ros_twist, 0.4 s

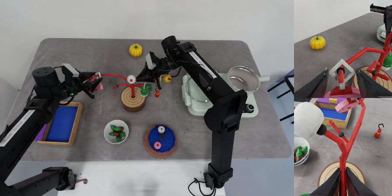R 389 12 203, -16 82 -55, 98 19 0, 8. L 379 188 229, 68 -65 -33, -69 -73 2, 35. Camera 0 6 770, 46 -4 -89, -1 -100 4

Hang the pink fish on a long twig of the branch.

right_twist: {linear: {x: 0.001, y: 0.000, z: 0.002}, angular: {x: -0.01, y: 0.01, z: 0.00}}
right_gripper: {position: 0.000}
left_twist: {linear: {x: 0.015, y: -0.012, z: -0.020}, angular: {x: 0.00, y: 0.00, z: 0.00}}
left_gripper: {position: 0.024}
